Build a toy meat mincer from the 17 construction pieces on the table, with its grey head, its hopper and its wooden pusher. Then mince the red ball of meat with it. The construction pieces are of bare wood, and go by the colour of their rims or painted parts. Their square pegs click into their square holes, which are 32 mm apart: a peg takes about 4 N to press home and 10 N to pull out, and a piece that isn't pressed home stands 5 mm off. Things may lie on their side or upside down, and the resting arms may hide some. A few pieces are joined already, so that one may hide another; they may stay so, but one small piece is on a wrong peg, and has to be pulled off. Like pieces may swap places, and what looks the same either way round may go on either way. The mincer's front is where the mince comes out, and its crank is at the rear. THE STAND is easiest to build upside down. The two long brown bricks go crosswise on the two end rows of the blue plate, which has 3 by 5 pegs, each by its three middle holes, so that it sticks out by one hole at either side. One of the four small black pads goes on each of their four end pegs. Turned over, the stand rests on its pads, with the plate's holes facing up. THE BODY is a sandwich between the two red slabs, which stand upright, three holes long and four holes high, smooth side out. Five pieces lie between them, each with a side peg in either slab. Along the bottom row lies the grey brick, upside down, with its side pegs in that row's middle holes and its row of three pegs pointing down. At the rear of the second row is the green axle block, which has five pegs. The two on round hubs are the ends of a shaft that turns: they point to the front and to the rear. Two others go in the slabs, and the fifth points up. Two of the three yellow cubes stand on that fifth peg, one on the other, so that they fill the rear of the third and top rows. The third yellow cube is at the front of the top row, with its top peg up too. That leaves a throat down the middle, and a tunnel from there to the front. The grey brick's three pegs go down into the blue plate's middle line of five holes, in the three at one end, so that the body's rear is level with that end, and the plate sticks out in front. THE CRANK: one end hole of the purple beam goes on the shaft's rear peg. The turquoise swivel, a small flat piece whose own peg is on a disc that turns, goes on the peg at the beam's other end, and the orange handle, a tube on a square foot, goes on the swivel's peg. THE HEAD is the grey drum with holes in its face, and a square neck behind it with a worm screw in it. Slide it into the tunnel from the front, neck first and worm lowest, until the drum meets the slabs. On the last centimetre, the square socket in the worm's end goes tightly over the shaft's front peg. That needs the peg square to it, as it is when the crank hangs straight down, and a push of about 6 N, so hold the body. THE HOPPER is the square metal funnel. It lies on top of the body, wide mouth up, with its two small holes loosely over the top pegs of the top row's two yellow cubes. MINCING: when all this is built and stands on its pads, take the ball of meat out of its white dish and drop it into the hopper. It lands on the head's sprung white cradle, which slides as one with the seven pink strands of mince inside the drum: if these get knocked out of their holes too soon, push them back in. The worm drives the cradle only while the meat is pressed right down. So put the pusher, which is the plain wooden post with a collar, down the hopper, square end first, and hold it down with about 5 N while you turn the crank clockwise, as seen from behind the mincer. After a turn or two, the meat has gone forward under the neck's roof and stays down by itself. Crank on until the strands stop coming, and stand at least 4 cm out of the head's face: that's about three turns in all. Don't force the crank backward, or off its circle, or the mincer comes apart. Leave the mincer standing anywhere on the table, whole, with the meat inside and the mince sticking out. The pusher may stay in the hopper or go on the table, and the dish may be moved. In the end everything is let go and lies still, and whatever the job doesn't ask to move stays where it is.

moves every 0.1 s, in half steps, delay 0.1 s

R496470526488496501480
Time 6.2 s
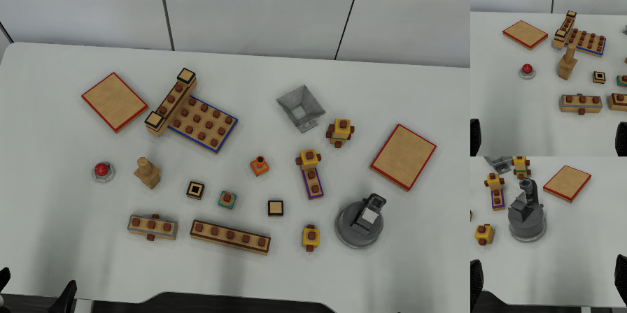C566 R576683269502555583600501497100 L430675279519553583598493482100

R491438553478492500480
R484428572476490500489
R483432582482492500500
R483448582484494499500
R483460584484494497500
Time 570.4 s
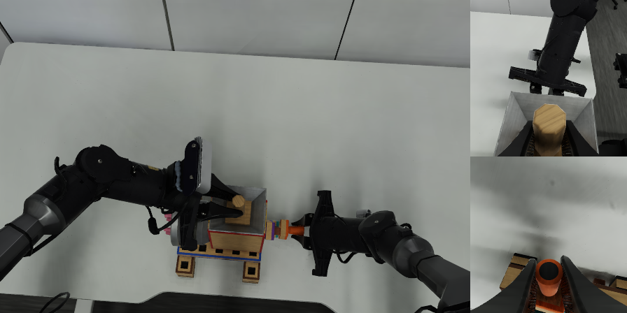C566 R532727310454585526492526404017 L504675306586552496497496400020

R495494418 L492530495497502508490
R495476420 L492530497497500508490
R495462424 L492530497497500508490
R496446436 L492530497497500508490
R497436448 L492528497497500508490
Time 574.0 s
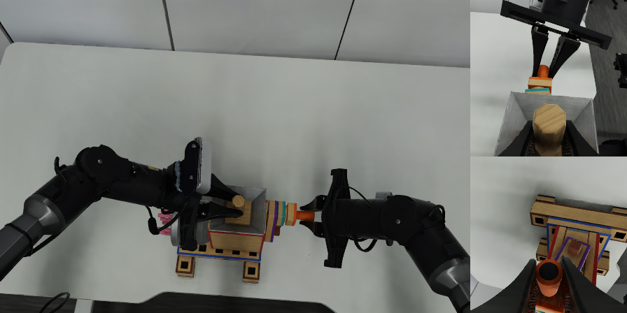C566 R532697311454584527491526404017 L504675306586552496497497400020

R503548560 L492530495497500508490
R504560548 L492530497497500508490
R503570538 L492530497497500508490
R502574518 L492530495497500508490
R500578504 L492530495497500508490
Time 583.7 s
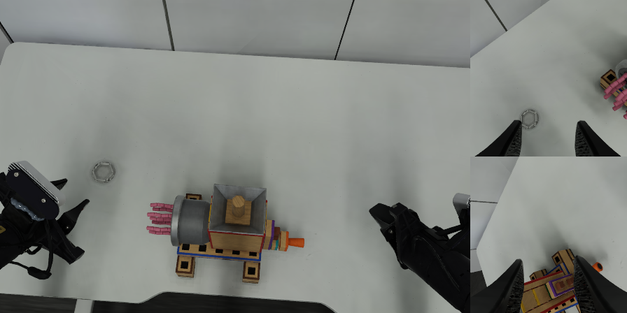C566 R558673304469564570551574455037 L440669310533566567574527438040

R517472492515498485500 L490498501
R518474494513500485500 L492496501
R518476494511500487500 L496494500
R516476495511500489500 L498496500
R515476493511500489500
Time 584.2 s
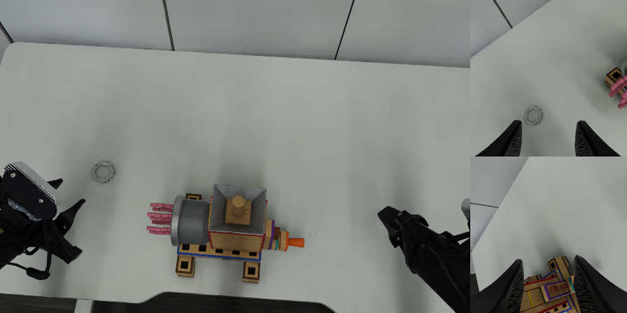C566 R561670302473562573557572460037 L439669310532566568574528439040

R512478495511498489500
R510482499509500493500
R508486501508500495500
R506488501506500495500
R504488502
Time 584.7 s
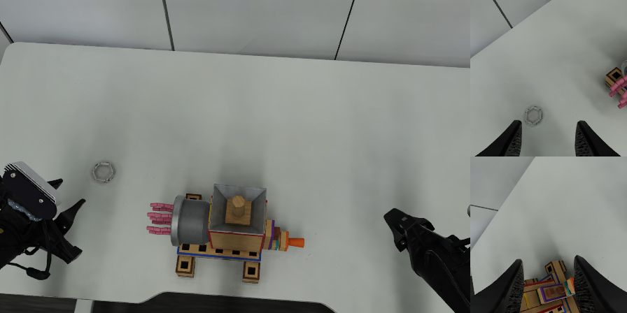C566 R562669301475561575560571462037 L439669310532566568574528439040

R502488502
R502490502
R502494502
R500496502
hold
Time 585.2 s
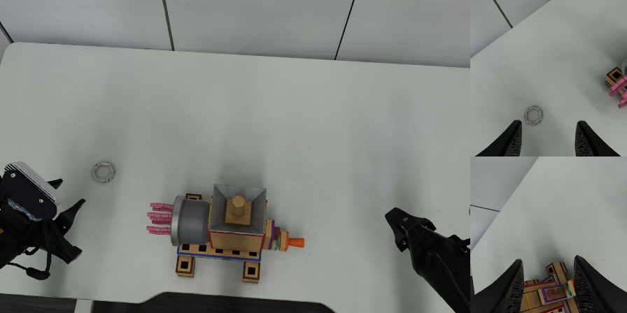C566 R563668301476560576560571463037 L439669310531566568574528439040

hold
hold
hold
hold
hold
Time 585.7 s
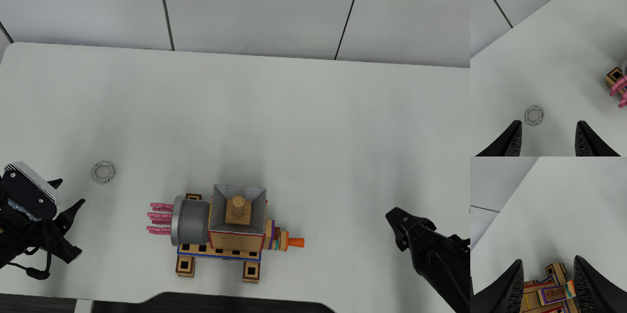C566 R563668301476560576561571463037 L439669310531566568574528439040

hold
hold
hold
hold
hold
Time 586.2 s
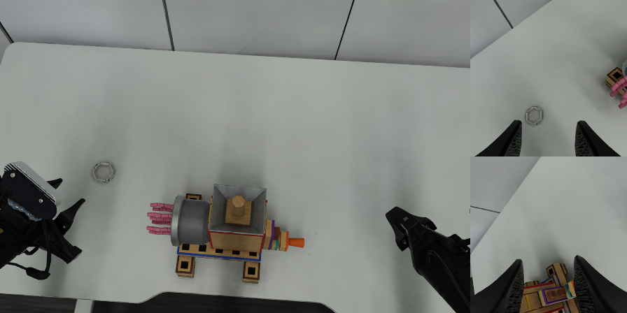C566 R563667302476560576560571463037 L439669310531566568574528439040

hold
hold
hold
hold
hold
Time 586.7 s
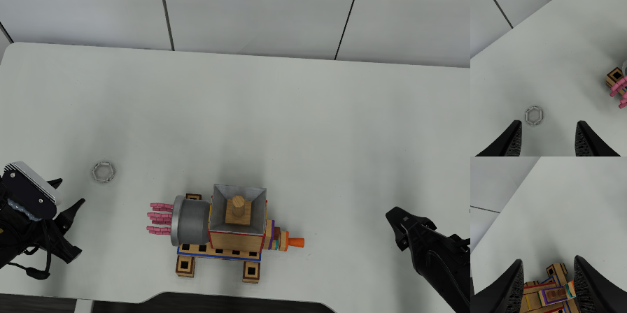C566 R563667302476560576560571463037 L439669310531566568574528439040

done
